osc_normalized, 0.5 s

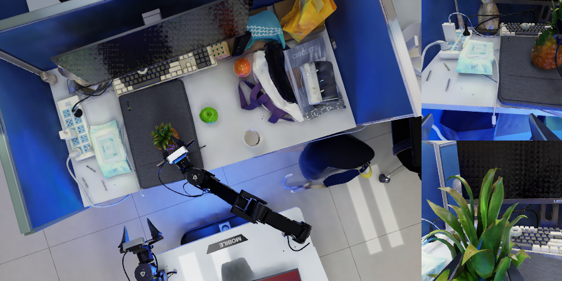R 528 88 164, 94 29 21, 30 -95 -6, 32. L 247 294 148, 97 0 -24, 1 -100 4, 88. Camera 417 -60 1506, 3 -1 -100, -32 -95 0

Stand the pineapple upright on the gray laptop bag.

[0.001, -0.003, 0.006, -0.003, -0.002, -0.010, -1.00, 0.000, 0.000, 0.000, 0.000, 0.000, 0.000, -1.00]
